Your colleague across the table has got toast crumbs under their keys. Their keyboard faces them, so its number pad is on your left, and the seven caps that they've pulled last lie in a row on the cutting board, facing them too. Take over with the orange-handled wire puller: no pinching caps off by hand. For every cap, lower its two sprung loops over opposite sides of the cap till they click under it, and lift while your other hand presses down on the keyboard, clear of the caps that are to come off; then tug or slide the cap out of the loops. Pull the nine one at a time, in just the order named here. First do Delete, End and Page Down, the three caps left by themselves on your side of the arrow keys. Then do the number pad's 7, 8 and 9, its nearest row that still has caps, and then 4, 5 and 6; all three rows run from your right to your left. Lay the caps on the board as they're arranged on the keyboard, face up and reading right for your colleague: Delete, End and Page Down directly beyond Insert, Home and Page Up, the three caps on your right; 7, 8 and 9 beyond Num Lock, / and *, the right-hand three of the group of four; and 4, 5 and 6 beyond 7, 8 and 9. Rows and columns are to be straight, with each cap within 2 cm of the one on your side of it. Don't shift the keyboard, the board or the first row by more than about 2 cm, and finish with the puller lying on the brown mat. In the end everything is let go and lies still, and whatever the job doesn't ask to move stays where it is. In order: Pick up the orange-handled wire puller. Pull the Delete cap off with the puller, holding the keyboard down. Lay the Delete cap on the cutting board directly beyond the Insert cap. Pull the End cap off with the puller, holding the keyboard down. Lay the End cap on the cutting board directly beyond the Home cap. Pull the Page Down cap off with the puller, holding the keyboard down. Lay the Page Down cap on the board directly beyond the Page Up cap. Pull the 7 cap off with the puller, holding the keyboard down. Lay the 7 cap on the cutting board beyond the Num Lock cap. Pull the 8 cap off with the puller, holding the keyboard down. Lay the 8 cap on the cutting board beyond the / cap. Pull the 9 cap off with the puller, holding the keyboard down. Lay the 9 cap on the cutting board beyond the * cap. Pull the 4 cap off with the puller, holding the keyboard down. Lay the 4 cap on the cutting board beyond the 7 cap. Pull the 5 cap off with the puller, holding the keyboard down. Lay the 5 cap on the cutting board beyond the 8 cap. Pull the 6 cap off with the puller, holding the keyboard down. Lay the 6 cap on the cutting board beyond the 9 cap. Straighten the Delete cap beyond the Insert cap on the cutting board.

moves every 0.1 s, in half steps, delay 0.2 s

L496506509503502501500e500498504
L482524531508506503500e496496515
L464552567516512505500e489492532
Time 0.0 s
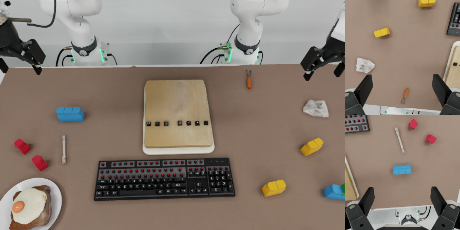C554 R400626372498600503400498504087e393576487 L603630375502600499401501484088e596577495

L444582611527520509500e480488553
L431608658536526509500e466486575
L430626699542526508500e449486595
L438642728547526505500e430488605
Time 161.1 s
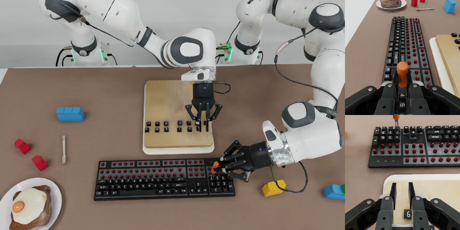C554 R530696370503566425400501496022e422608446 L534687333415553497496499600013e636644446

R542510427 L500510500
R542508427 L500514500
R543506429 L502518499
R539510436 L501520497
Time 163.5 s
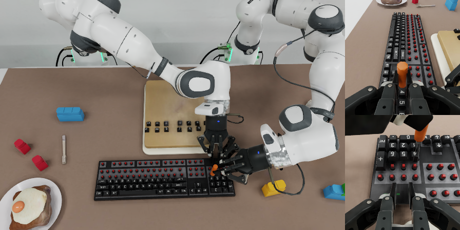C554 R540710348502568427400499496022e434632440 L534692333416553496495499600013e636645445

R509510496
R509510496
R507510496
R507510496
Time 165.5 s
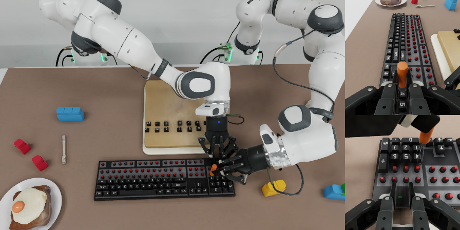C554 R541710347503566425400499495022e435632440 L533691332416554496496500600013e635644445

R500526504 L504448500
R500526504 L503450501
R500520504 L504460504
R500516504 L505468506
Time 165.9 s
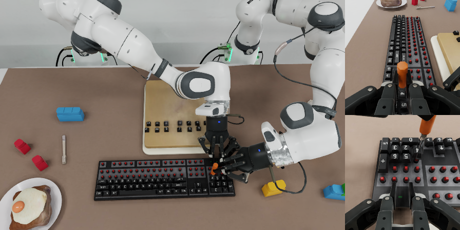C554 R541710347503566425400499495022e435632440 L534686332416554496496501600013e635642445

R500500504504500498534 L513476512
R500484504504500498534 L521480514504500504490
R500466500504500498533 L526482529504500504490
R500450496504500498521 L531482540504500504490
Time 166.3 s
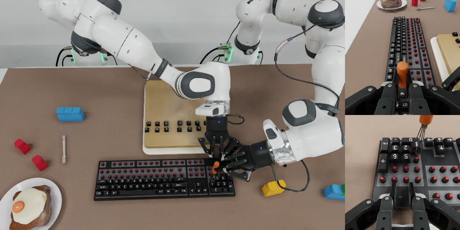C554 R541710347503566425400499496041e435632440 L535685332416555496496502600013e636640446

R500448496504500498509 L523482542504500504490
R496448488 L516482550504500504490
R493452486 L510482551
R490454485 L505482549
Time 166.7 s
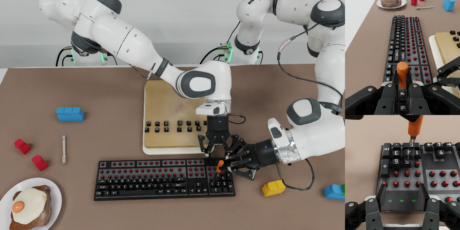C554 R542707346504566425400501496056e435632440 L538685334416554496496501600013e638640448

R491462491 L503482541
R494468492 L501480533
R494474492 L500480527
R495476489505498502500 L499480525
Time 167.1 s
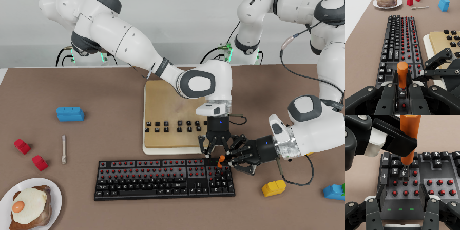C554 R541704342503566425400501496056e435632440 L539685338416554498497500600013e641640450

R496480487505498502500 L498478523
R497484490505498502500 L500478522
R498486492507498501500 L501478520
R499486494506498499500 L503478519
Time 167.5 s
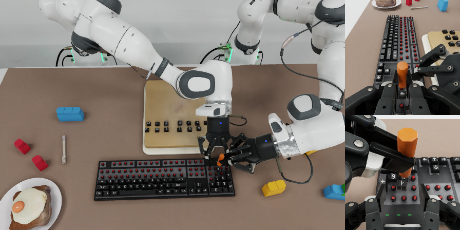C554 R540703340502565424400500496056e435633440 L538685339416554498498500600013e642639450

R503486496506498499500 L502478517
R503484501 L502478517
R504484503 L502482517
R504484504 L500490513
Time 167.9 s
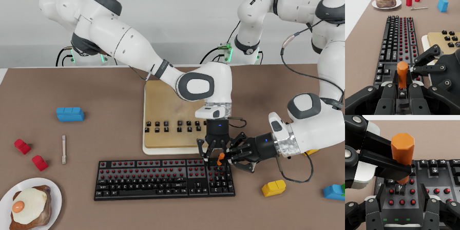C554 R540703339502566425400500497056e435634440 L539683340415553497496500600013e643639451

R505484506 L499498507
R505484506
R503484505 L496502497
R499488503 L497502495
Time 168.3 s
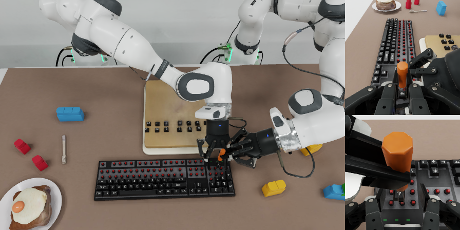C554 R540702339503567426400500496056e435634440 L539682342415553497496499600013e645639453

R496494502 L499502494
R494498501 L499502494
R495498503 L499502494
R496498502 L499502494
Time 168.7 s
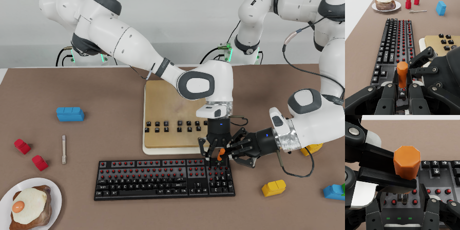C554 R541701339504568426400500495056e435634440 L539682342415553497496499600013e645638453

R497498504 L499502494
R497498504 L499502494
R497498504 L500500496
R497498504 L500500496
